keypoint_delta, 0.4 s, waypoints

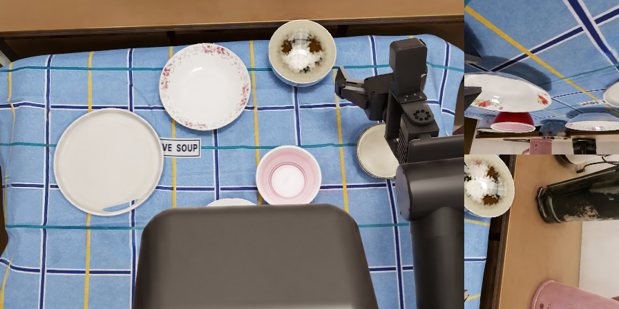R 237 930 368, -14 57 81, 98 -1 18, 107. L -62 1042 -29, 50 47 73, 27 -88 39, 26. Camera 1084, 0 98 22, 100 0 0

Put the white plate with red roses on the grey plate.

L512511517498503499501495503
